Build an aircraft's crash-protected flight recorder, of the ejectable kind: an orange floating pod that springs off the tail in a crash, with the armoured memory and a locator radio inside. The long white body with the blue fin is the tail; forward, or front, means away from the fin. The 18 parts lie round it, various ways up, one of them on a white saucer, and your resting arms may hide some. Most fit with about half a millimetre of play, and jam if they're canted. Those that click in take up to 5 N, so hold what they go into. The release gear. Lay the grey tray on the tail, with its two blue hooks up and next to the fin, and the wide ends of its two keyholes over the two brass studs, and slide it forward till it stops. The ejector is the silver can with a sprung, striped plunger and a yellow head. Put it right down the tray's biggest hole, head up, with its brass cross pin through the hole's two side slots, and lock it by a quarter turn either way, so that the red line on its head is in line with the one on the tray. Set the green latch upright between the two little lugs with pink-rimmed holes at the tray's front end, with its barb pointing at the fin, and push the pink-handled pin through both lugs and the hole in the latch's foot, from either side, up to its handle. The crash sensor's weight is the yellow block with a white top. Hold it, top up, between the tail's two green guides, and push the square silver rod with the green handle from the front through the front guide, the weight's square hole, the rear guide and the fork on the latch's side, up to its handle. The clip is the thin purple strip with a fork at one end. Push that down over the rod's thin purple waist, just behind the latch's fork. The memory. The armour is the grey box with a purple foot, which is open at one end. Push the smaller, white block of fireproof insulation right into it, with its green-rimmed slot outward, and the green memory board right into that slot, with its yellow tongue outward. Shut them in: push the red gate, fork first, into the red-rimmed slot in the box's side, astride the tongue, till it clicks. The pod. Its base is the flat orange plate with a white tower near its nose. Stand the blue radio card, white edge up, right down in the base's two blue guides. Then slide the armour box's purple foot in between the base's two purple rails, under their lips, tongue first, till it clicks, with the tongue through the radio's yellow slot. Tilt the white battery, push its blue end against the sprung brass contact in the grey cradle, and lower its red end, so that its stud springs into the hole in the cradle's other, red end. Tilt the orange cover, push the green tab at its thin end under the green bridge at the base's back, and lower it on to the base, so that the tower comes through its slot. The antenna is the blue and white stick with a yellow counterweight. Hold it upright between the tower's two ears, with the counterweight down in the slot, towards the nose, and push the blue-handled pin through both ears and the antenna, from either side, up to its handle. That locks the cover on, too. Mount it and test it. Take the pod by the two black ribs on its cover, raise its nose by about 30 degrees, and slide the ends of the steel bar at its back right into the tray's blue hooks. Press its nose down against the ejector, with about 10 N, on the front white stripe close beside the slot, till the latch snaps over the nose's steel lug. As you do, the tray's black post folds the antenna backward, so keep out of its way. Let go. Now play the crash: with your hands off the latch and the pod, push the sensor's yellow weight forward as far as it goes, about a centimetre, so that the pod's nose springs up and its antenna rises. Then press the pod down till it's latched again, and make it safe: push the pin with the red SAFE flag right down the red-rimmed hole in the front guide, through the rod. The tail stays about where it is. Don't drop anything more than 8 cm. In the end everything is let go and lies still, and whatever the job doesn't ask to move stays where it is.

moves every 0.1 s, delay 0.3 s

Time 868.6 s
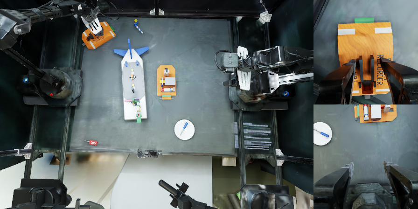C579 R560681309452588501503501600051 L424733389515598511555501417040

L501498504
L501498504
L501498504
L500497504
L500497504
L501497504
L501497504
L501497504
L501497504
L501497504
L501497504
L500498502
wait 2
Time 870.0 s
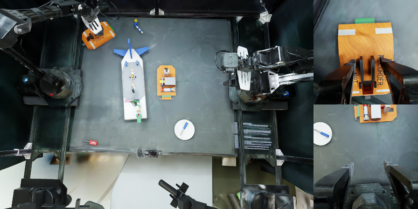C579 R560681309452588501503501600051 L424733390515598511555501417040

L499500501500500501460
L499499501500500501460
L500499501500500500474
L501500501500500500477
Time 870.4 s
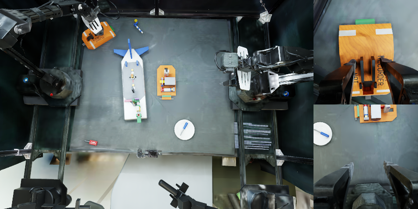C579 R560681309452588501503501600051 L424733390515598511555501417033

L501500501500500500477
L501500501500500500477
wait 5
L501497500
L500494500
L500482499
L501470500500501500490
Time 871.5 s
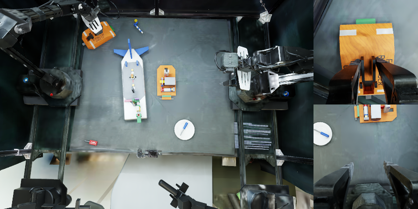C579 R560681309452588501503501600051 L424733390515598511556501417024

L507453496501509500490
L513444491502516501490
L525442484503526503490
L534444480503532504490
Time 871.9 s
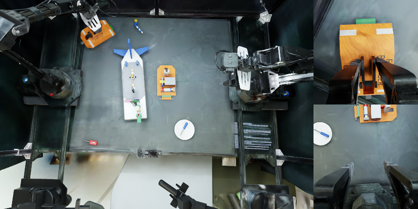C579 R560681309452588501503501600051 L424729390514599510556500417024

L541452476502536504490
L544457474502537504490
L546465472503537504490
L548471469503536505490
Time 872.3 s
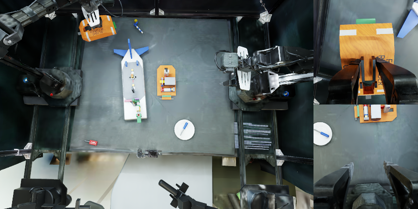C579 R560681309452588501503501600051 L433709384513599507526503403024

L551479466503536505490
L552484464502537505490
L553490462502537505490
L555494460502537505490
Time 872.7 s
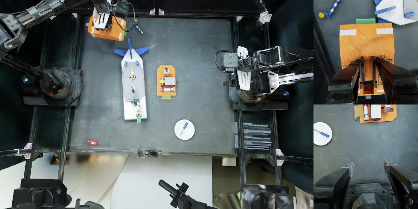C579 R560681309452588501503501600051 L449697374510599505480507402024

L555500457503536504490
L556504455503535504490
L555508453503534504490
L554511452503533504490
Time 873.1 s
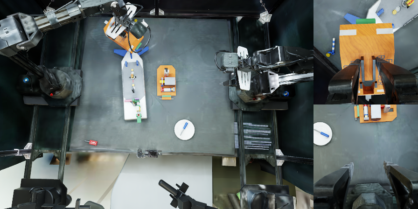C579 R560681309452588501503501600051 L468694360505600504438507422024

L552516452503531503490
L550519453503530503490
L548523454503528503490
L546525454503527503490
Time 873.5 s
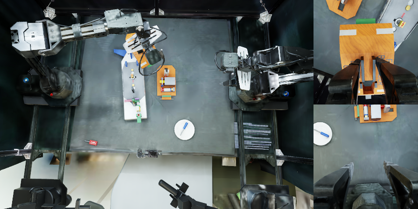C579 R560681309452588501503501600051 L487698343502600506411505454024

L540528460502523502490
L534530467502518502490
L522526481502511500490
L512521492501506499490
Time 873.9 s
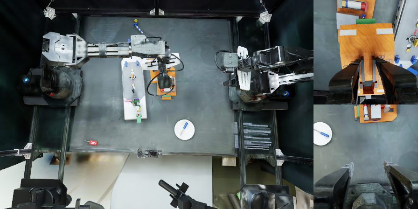C579 R560681309452588501503501600051 L504709327500600509401501487024

L506510498500503498490
L502505500
hold
L498498501
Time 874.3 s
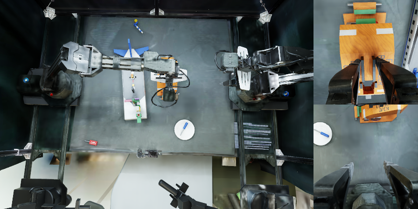C579 R560681309452588501503501600051 L511720319500599510400500500024

L498497501
L498497501
L498497501
L498496501
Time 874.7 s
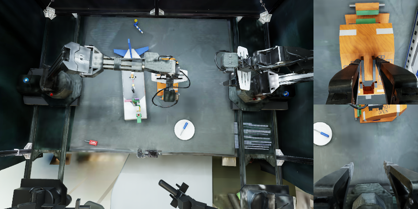C579 R560681309452588501503501600051 L512721319500599510400500501024

L498497501
L499496501
L500494501
L500494501
L500494501
L500494501
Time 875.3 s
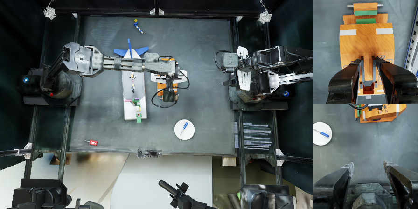C579 R560681309452588501503501600051 L511722319499599510400499502024

L501493501
L500493501
L501493501
L500494501
L500493501
L500494501
L501493501
L501493501
L501493501
L501493501
L501494501
L501494501
L501494501
L501495501
L501497501
L501497501
L501497501
L501499501
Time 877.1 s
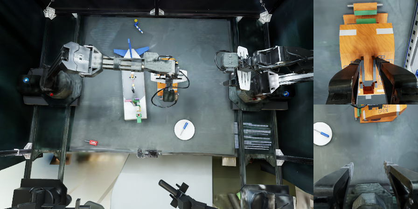C579 R560681309452588501503501600051 L511721319500599510400500502024

L501500501
L501504500
L500508500500499500490
L500507500
L499509500
L499512500
L499512500
L499511500
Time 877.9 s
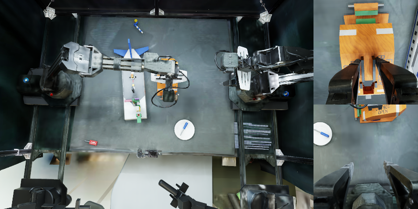C579 R560681309452588501503501600051 L512722319501599510400501502024

L499513500
L499512500
L499511500
L498510500
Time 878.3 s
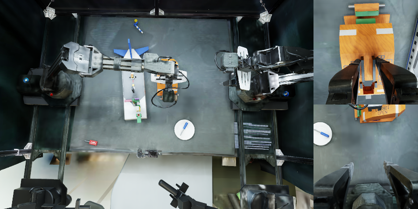C579 R560681309452588501503501600051 L512723319501599510400501502024

L498510500
L498510500
L498510500
L498510500
L498510500
L498509500
L498509500
L499509500
L499509500
L498509500
L498509500
L499509500
L498509500
L498509500
L498509500
L498509500
L499509500
L499509500
L499506500
L499506500
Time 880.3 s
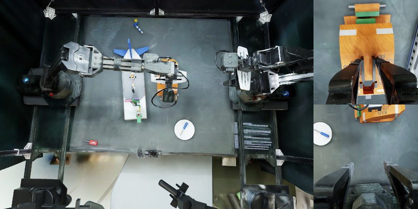C579 R560681309452588501503501600051 L512724319501599510400501502024

L499506500
L499506500
L499506500
L499506500
L499504500
hold
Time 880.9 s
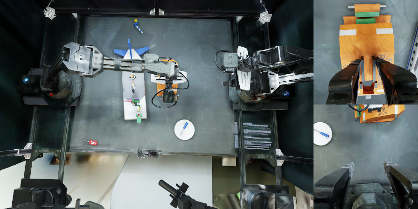C579 R560681309452588501503501600051 L512725319501600510400501501024

hold
hold
hold
L499502500499500501490
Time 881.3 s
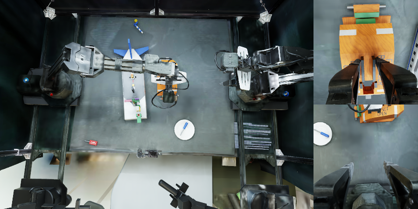C579 R560681309452588501503501600051 L511726319500600510400500501024

L499502500
L500502500
L500502501
L500502500498499500490
L501501500496499500490
L500502500495500500490
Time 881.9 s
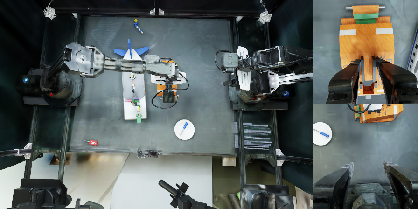C579 R560681309452588501503501600051 L511727319499600510400499501024

L500502500495500500490
L501501499496501499490
L501501498496501499490
L502501497496501500490
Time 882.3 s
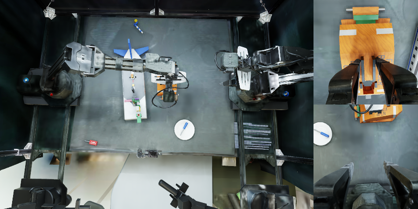C579 R560681309452588501503501600051 L511728319499600506400499500024

L502501496496500500490
L502501495
L503499495
L502499495
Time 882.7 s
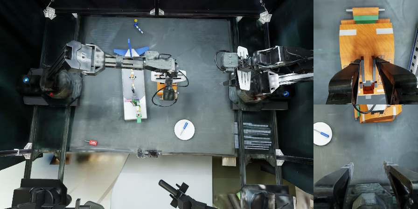C579 R560681309452588501503501600051 L511728319499600502400499499024

L502500496
L502500496
L502500495
L502500495
L502500495
L502500496
L502500496
L502499496
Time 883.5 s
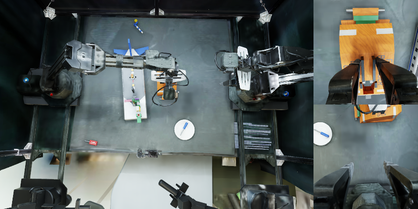C579 R560681309452588501503501600051 L511728319498600500400498499024

L502499497
L501499497
L501499498
L501499498
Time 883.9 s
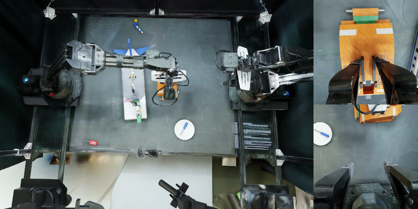C579 R560681309452588501503501600051 L511729319499600499400499499024

L501497498502501499490
L501495498504501499490
L501493499508501499490
L501489499510500499490
L501491500508500499490
L501493502506500499490
L500495502503499499490
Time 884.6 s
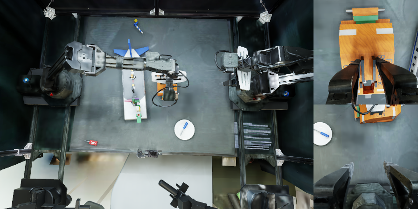C579 R560681309452588501503501600051 L511728319499600504400499500024

L500495502
L500496502
L500496502
L500496502
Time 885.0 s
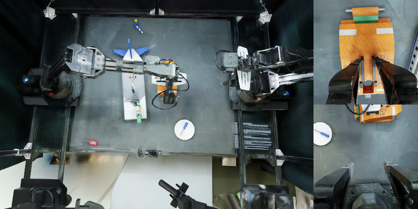C579 R560681309452588501503501600051 L511727318499600509400499501024

L500496502
L500496502
L500496503
L500496502
L500496502
L500497503
L500497503
L500497503
L500496502
L500497502
L500496502
L500496502
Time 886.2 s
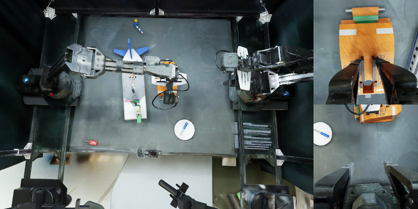C579 R560681309452588501503501600051 L511727318499599510400499500024

L500497502
L500497502
L500497502
L500497502
L500497501
L500497501
L500498500
L500498501
L500498500
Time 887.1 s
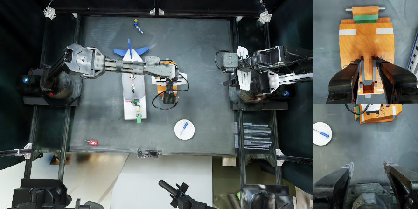C579 R560681309452588501503501600051 L511727318499599511400499500024

L500498500
hold
L500500502
L500500502501499500490
L500501502
L501502501499499501490
L500503500497499501490
L501504500496499500490
L501505500496500500490
L502505498496501500490
L501505496496501500490
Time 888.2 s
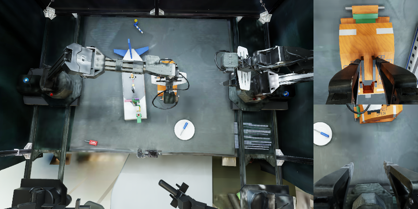C579 R560681309452588501503501600051 L511727319499600509400499498024

L501505495496501500490
L501506494496501501490
L500505495497501501490
L500506495
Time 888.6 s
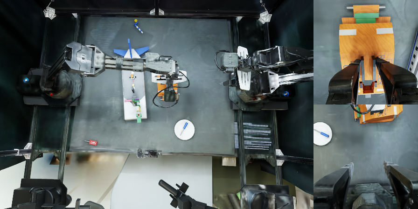C579 R560681309452588501503501600051 L512727319500600506400500498024

L500505495
L500505495
L500505495
L500505495
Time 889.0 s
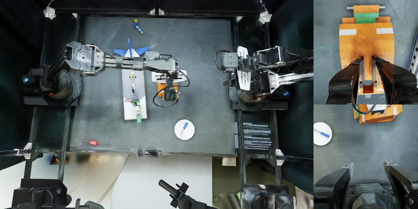C579 R560681309452588501503501600051 L512727319500600503400500497024

L500505495
L500505496
L500505497
L500505497
L500504498
L500504498
L500504498
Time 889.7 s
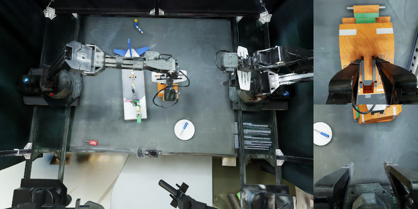C579 R560681309452588501503501600051 L512727319500600502400500498024

L500504498
L500504498
L500503498
L500502499
L500500499
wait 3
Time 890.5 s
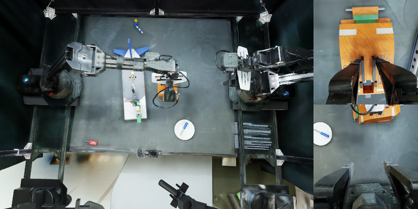C579 R560681309452588501503501600051 L511728318499600502400499498024

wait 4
L501500500499500500490
L501501497497500499490
L501503495496499500490
L500503495496499500490
L500503498495499500490
L500503500494499499490
L500504503493499499490
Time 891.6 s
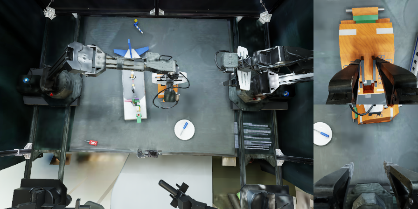C579 R560681309452588501503501600051 L512729316499600500400499499024

L499505504493499500490
L500500500500500500490
L500500500500500500490
hold
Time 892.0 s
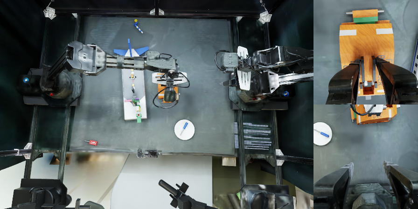C579 R560681309452588501503501600051 L512729315500600494400500499024

hold
hold
hold
hold
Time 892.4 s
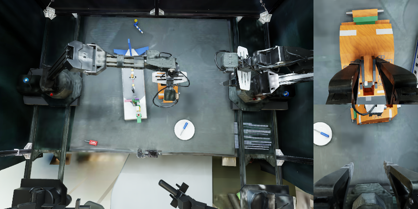C579 R560681309452588501503501600051 L512729315500600493400500500024

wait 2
L499500499501499500490
L499499498501498500490
L499498499502497500490
L499499497502497500490
L498499498500498500490
L498500498498498500490
L498501499497499500490
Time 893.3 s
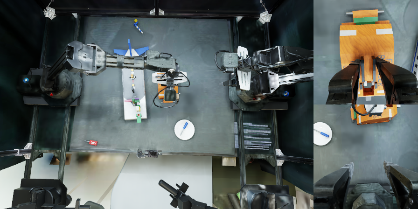C579 R560681309452588501503501600051 L512729315500600494400500498024

L498501499496499499490
L499502499495499499490
L499503499494500500490
L499503499494500500490
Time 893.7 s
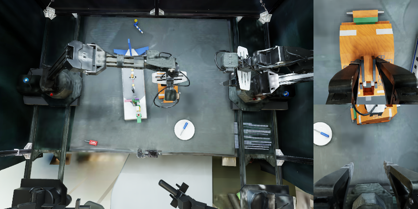C579 R560681309452588501503501600051 L512729315500600492400500496024

L499504500494499500490
L499505504494499500490
L498506506494499500490
L498506506494499501490
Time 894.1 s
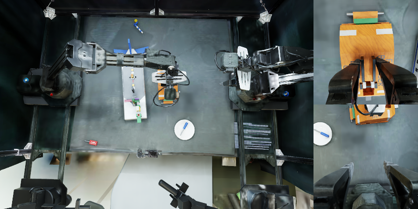C579 R560681309452588501503501600051 L512730314500599486400500497024

L498506506494498501490
L498503506496498500490
L499501506
L499500506
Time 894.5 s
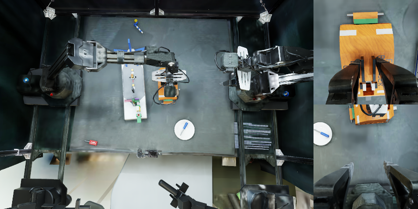C579 R560681309452588501503501600051 L512731314501598480400500498024

L499500506
L499500506
L499500506
L499500506
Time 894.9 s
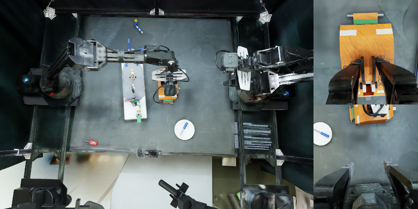C579 R560681309452588501503501600051 L512732314501597477400500497024

L499500506
L499500506
L499500506
L499500506
L499500506
L499500506
L499500506
L499500506
L499500506
L499500506
L499500506
L499500506
L499500506
L499500506
L499500506
L499500506
L499500506
L499500506
L499500506
L499500506
R498505495500496499500 L499500506500499500514
R495510491500492499500 L499500505500499500507
R488524478501481497495 L498499505
R483537467502472495495 L499495503
R478547458503467494485 L498487499
R477552455503465493487 L498478498
R476554454503466494483 L493463498501494499500
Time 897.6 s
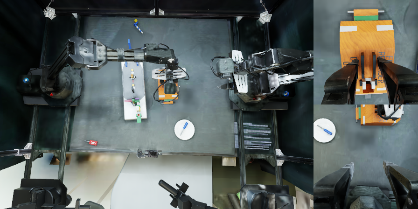C579 R557686304454589495488499599048 L512731316501597477400500496031

R476554455502468495489 L487452498502489498500
R476554455502469496493 L470449497504480497500
R475553455502470496500 L456453495505474497500
R475547456502473498500 L447455493505471496500
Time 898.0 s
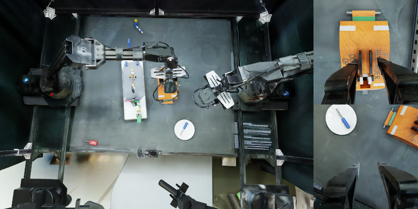C579 R548703289467592481447498585027 L510726316501597477400499491031

R476542458501476499500 L442457491504470495500
R482527470500484500500 L438461491502469494500
R488514481500491500500 L437464492502468493500
R493502491499496501500 L435468493500468493500
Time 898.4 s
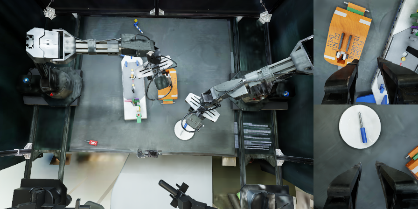C579 R540723274481595475419500559023 L495709317511598484410503457031

R496497495 L435471492499469492500
R498494497 L435475492497470492500
R498494497 L436478493497471492500
R498494497 L437482493495472491500
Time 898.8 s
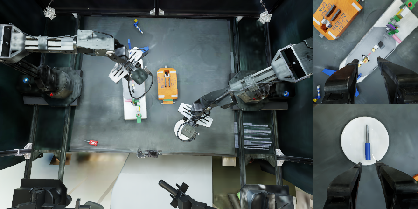C579 R536730268485595473413501550023 L472694315525596491437510423031

R498494497 L438486493494473491500
R498494497 L443491493493477492500
R498494497 L448496493493481494500
R498495498 L465501495495488497500
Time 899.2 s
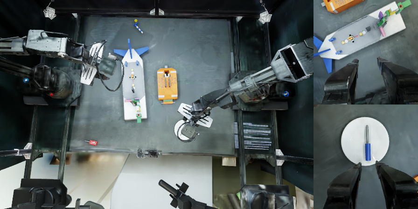C579 R536730268485595473413501550023 L449684313540592497473508404031

R499495499 L480505496498494500500
R499495499 L493508499500498502500
R499496500 L499508500502500503500
R499496500 L502508500502500503500
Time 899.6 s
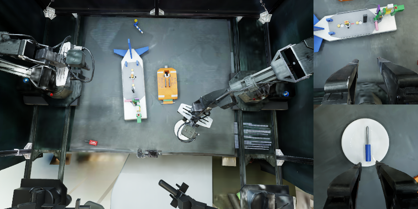C579 R536730268485595473413501549023 L432679311550586497496500400031

R499496500 L503508500502500503500
R499496500 L503508500502500503500
R499496500 L503508500502500503500
R499496500 L503508499501501504500
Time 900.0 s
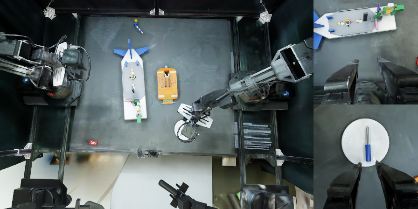C579 R536730268485595473413501549023 L431679311551586498497499400031

R499496500 L504507500502501504500
R499496500 L504507500502501504500
R499496500 L504507501502500503500
R499496500 L504507501502500503500
